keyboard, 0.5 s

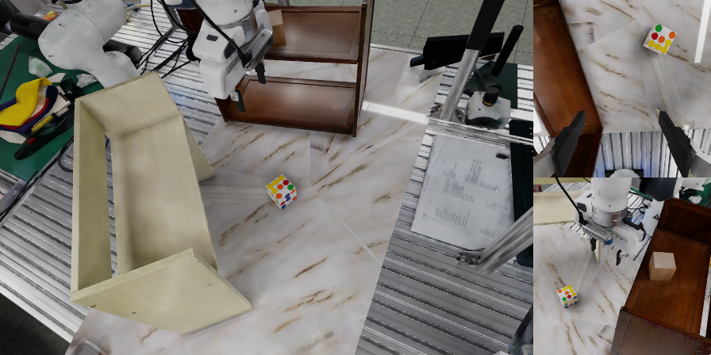R -125 511 549, -1 100 1, -50 0 -87, 85. Camera 771, -15 84 53, 98 18 0

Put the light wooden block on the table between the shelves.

> d17 r76 w40 k2 q13 l4
